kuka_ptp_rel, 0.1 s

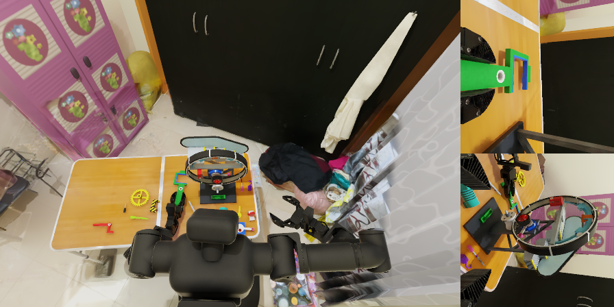R joints 2 -103 67 -114 -53 -57 7, 301 -275 327, 61 75 -27, 78 -63 0, 105. L joints -4 25 -42 -52 35 -36 14, 463 260 25, 96 -5 -29, -6 -100 0, 36. Camera -142 -42 1521, 52 -1 -85, 2 -100 2

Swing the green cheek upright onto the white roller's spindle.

R: GRIP(104.8)
L: PTP_REL {A1 2.63, A2 3.19, A3 -0.15, A4 -6.20, A5 -0.04, A6 1.43, A7 2.55}
L: GRIP(0.0)
